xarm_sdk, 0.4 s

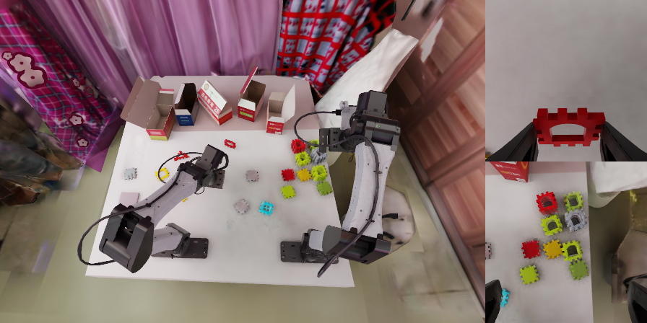R 278 -272 294, 44 1 -90, 2 -100 0, 98. L 247 123 72, 39 -8 -92, -16 -99 2, 50. Camera -140 3 944, 47 1 -88, 4 -100 0
right.set_servo_cartesian([277.7, -272.2, 293.7, 179.9, -26.4, 1.0])
right.set_gripper_position(850)
left.set_servo_cartesian([247.2, 123.1, 72.0, 178.6, -23.6, -8.6])
left.set_gripper_position(433)

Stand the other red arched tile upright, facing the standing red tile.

right.set_servo_cartesian([277.6, -272.1, 293.8, 179.9, -26.4, 1.0])
left.set_servo_cartesian([294.1, 110.7, 97.0, 179.5, -49.4, -14.0])
left.set_gripper_position(402)
